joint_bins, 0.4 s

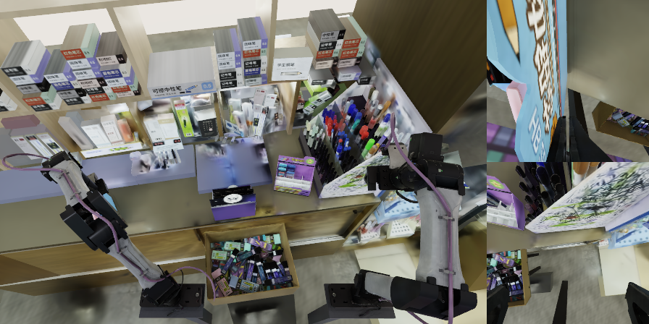R joints -12 74 90 -78 -7 -11, 277 -350 319, 49 1 -87, 1 -100 -1, 90. L joints 44 118 108 -84 1 9, 275 570 158, -4 -5 -100, 56 -83 2, 2. Camera -133 43 1016, 56 3 -83, 0 -100 -3

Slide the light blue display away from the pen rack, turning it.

128 128 128 128 128 128 255 152 136 141 123 129 196 0
